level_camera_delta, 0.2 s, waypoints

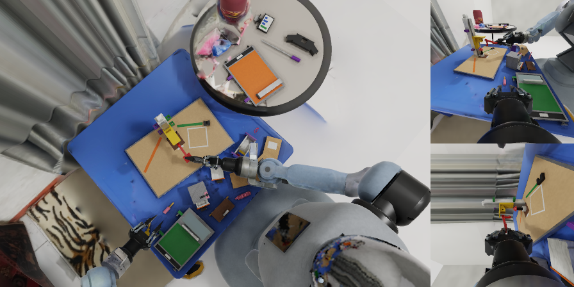R -93 1190 133, -99 1 15, 1 100 -1, 7. L -202 1266 -83, 51 62 60, 77 -1 -64, 30. Camera 1304, 0 99 15, 100 0 0

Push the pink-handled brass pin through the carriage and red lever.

R494499507500500500493 L499500500500500500501
